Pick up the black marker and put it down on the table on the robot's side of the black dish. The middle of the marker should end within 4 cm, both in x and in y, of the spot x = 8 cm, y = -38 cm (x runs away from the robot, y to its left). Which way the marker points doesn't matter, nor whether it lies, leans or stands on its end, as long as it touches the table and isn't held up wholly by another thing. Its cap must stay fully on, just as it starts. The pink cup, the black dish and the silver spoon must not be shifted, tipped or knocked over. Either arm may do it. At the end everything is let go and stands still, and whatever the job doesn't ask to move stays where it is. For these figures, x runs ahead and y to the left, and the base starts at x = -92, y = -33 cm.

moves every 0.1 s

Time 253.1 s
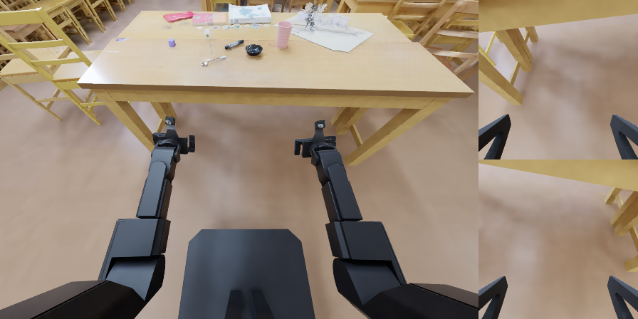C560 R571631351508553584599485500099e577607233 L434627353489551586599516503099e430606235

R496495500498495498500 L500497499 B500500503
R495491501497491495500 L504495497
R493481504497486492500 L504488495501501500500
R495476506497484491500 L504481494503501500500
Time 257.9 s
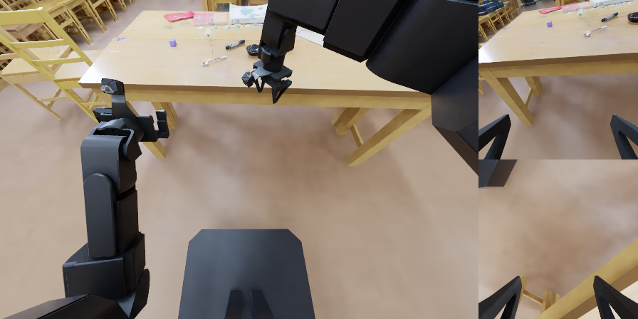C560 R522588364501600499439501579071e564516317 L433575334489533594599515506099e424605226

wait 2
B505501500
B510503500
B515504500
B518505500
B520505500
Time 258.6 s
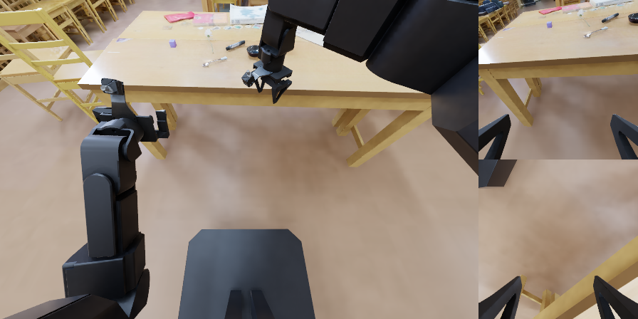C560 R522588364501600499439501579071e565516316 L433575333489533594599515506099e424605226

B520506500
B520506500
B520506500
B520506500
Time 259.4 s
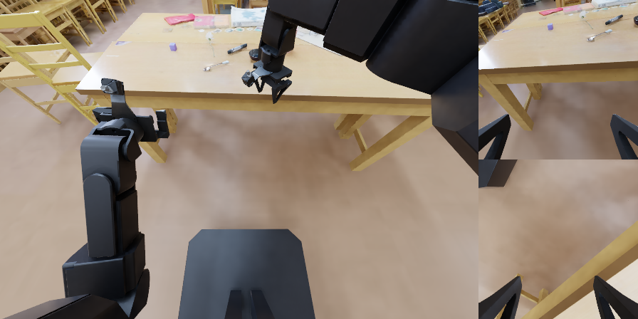C560 R522588364501600499439501579071e565516316 L433575333489533594599515506099e424605226

B519505500
B519506500
B520506500
B520506500
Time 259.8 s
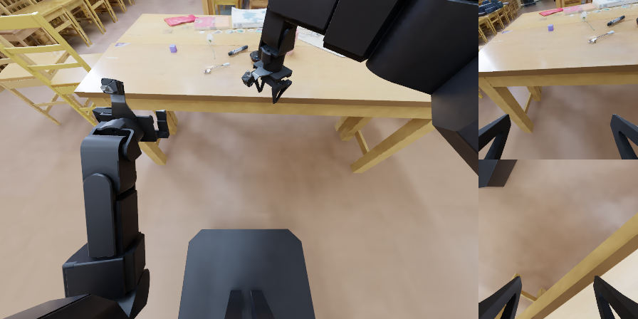C560 R522588364501600499439501579071e565516316 L433575333489533594599515506099e424605226

B520506500
B520506500
B520506500
B520506500
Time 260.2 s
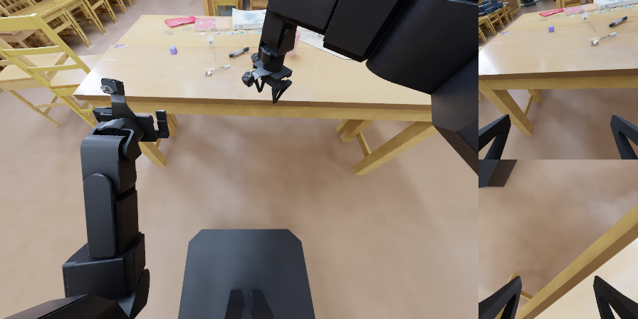C560 R522588364501600499439501579071e565516316 L433575333489533594599515506099e424605226

B520506500
B520506500
B520505500
B519505500
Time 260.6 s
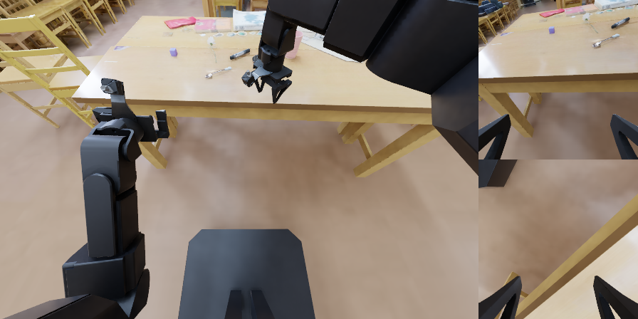C560 R522588364501600499439501579071e565516316 L433575333489533594599515506099e424605226

B519505500
B519506500
B520506500
B520506500
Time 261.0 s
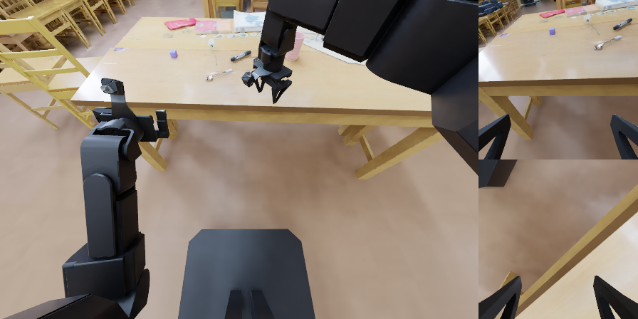C560 R522588364501600499439501579071e565516316 L433575333489533594599515506099e424605226

B520506500
B520506500
B520506500
B520506500
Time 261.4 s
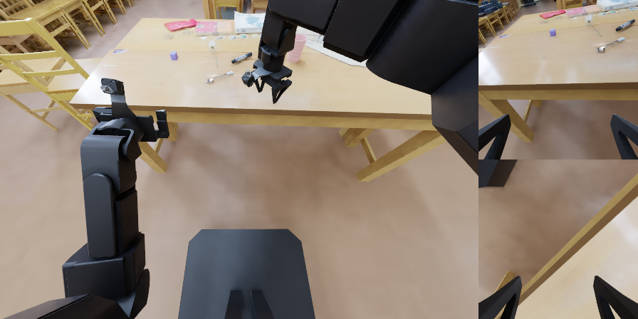C560 R522588364501600499439501579071e565516316 L433575333489533594599515506099e424605226

B520506500
B520505500
B520505500
B520505500
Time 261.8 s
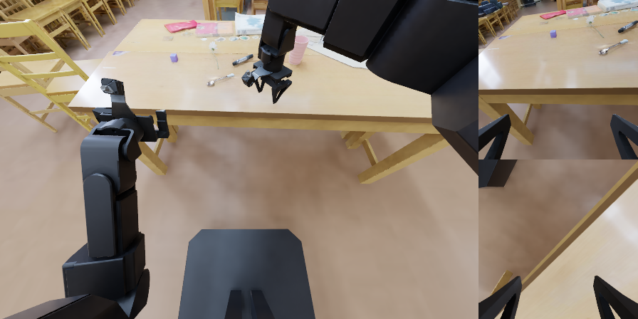C560 R522588364501600499439501579071e564516316 L433575333489533594599515506099e424605226

B519506500
B519506500
B519506500
B520506500
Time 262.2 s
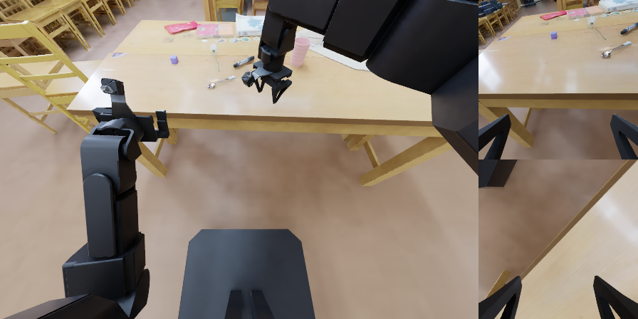C560 R522588364501600499439501579071e565516316 L433575333489533594599515506099e424605226

B520506500
B520506500
B520506500
B520506500
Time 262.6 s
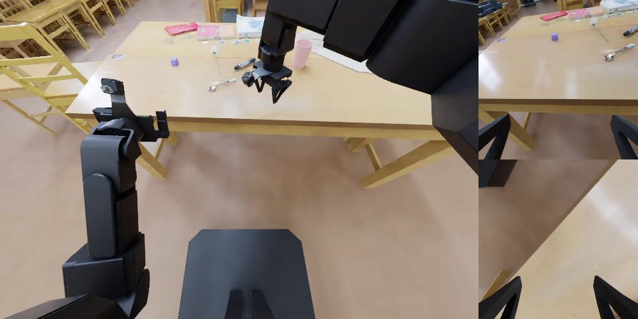C560 R522588364501600499439501579071e565516316 L433575333489533594599515506099e424605226

B520506500
B520506500
B520505500
B520505500
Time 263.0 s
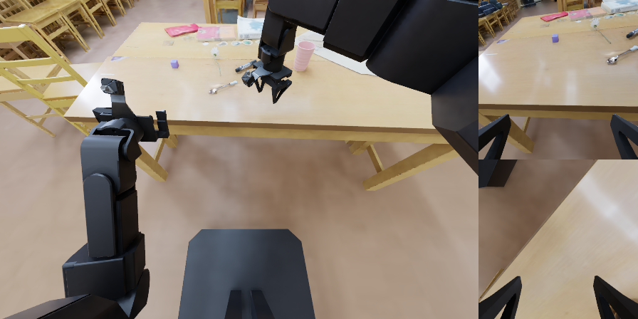C560 R522588364501600499439501579071e565516316 L433575333489533594599515506099e424605226

B519505500
B519506500
B519506500
B520506500
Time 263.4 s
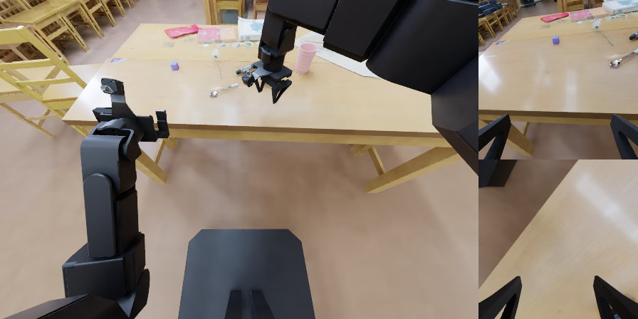C560 R522588364501600499439501579071e565516316 L433575333489533594599515506099e424605226

B520506500
B520506500
B520506500
B520506500
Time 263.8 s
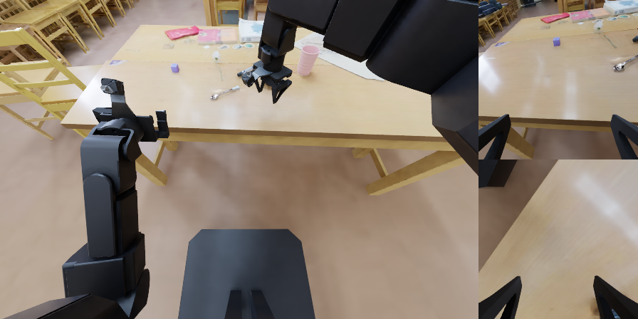C560 R522588364501600499439501579071e565516316 L433575333489533594599515506099e424605226

B520506500
B520506500
B520505500
B520505500
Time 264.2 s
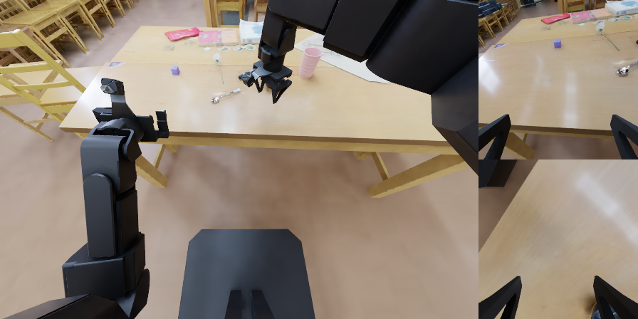C560 R522588364501600499439501579071e564516316 L433575333489533594599515506099e424605226

B520505500
B519506500
B519506500
B519506500
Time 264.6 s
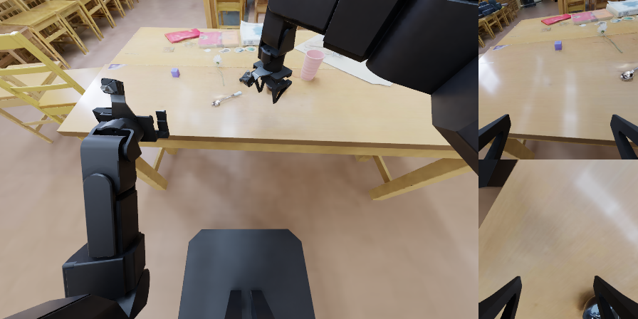C560 R522588364501600499439501579071e565516316 L433575333489533594599515506099e424605226

B520506500
B520506500
B520506500
B520506500
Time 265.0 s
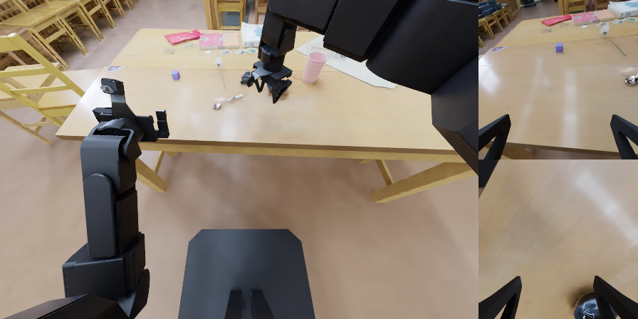C560 R522588364501600499439501579071e565516316 L433575333489533594599515506099e424605226

B520506500
B520506500
B520506500
B520505500
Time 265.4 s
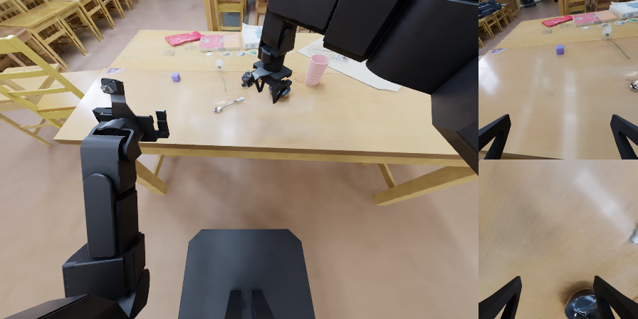C560 R522588364501600499439501579071e565516316 L433575333489533594599515506099e424605226

B520505500
B520505500
B520506500
B519506500
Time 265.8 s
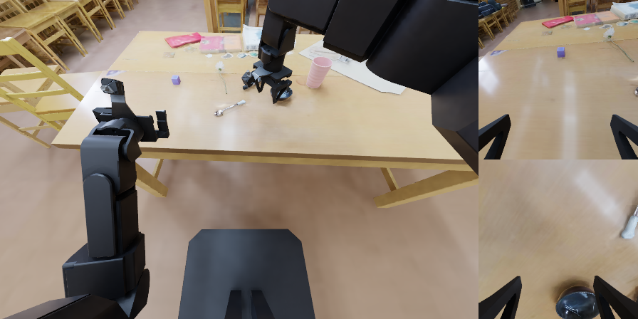C560 R522588364501600499439501579071e565516316 L433575333489533594599515506099e424605226

B519506500
B519506500
B520506500
B520506500
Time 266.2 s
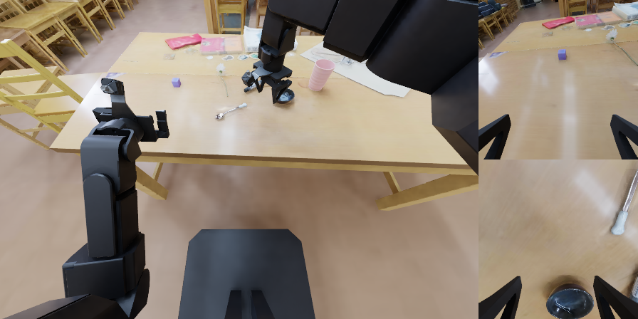C560 R522588364501600499439501579071e565516316 L433575333489533594599515506099e424605226

B520506501
B520506500
B520506500
B520505500
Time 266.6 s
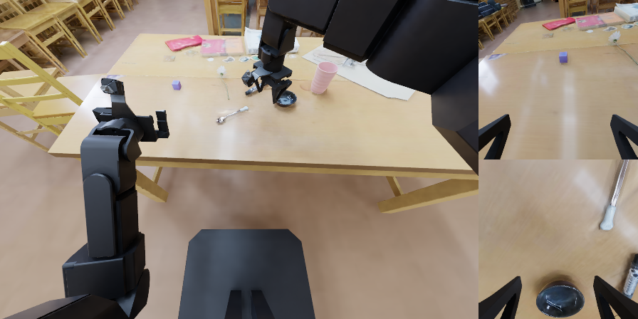C560 R522588364501600499439501579071e565516316 L433575333489533594599515506099e424605226

B520505500
B520505500
B520506500
B519506500
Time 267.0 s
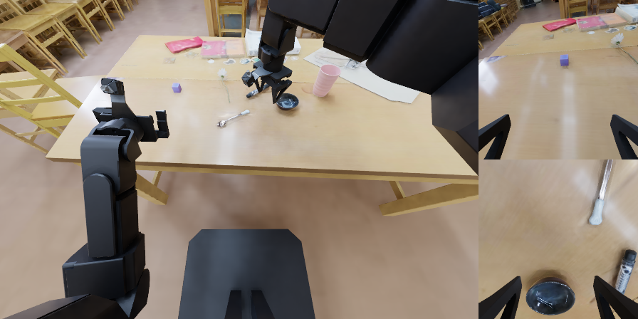C560 R522588364501600499439501579071e565516316 L433575333489533594599515506099e424605226

B519506500
B519506500
B520506500
B520506500
